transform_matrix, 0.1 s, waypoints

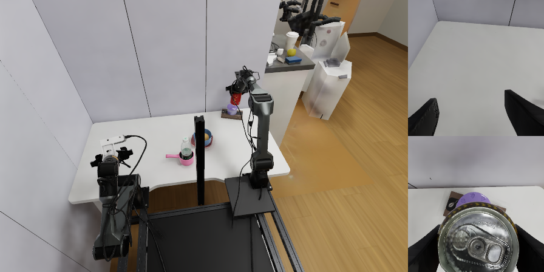R 532 -325 221, 52 -2 -85, -3 -100 0, 66. L 102 355 258, 83 19 -53, 24 -97 2, 73. Camera -554 60 963, 70 -11 -70, -16 -99 0
right matrix: 0.853 -0.035 0.520 0.532 -0.028 -0.999 -0.020 -0.325 0.520 0.003 -0.854 0.221; gripper: 0.066
left matrix: 0.512 0.239 0.825 0.102 0.147 -0.971 0.190 0.355 0.846 0.024 -0.532 0.258; gripper: 0.073

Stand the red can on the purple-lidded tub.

right matrix: 0.868 -0.025 0.495 0.564 -0.022 -1.000 -0.012 -0.320 0.495 -0.001 -0.869 0.211; gripper: 0.025
left matrix: 0.514 0.238 0.825 0.102 0.142 -0.971 0.191 0.355 0.846 0.019 -0.533 0.259
